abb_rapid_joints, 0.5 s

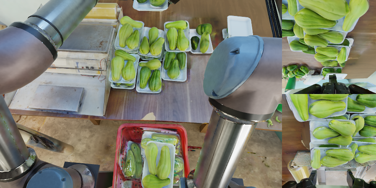R joints 88 -53 50 -85 -51 -91, 753 -30 319, 1 64 -77, -100 2 0, 61. L joints 79 -59 66 -117 -133 69, 744 106 333, 10 -73 -68, 99 7 8, 0. Camera 74 2 752, 44 8 -89, 9 -100 -5
T_ROB_R: MoveAbsJ [87.6,-53.4,49.9,-85.3,-50.5,-90.9], vmax, fine, tool0;
T_ROB_R: g_MoveTo 61.0;
T_ROB_L: MoveAbsJ [78.8,-58.7,65.8,-116.7,-133.5,69.4], vmax, fine, tool0;
T_ROB_L: g_MoveTo 0.0;

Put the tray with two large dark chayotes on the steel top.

T_ROB_R: MoveAbsJ [90.8,-53.4,51.6,-89.8,-50.4,-86.8], vmax, fine, tool0;
T_ROB_R: g_MoveTo 60.5;
T_ROB_L: MoveAbsJ [82.1,-59.8,67.6,-114.7,-134.6,73.8], vmax, fine, tool0;
T_ROB_L: g_MoveTo 0.1;
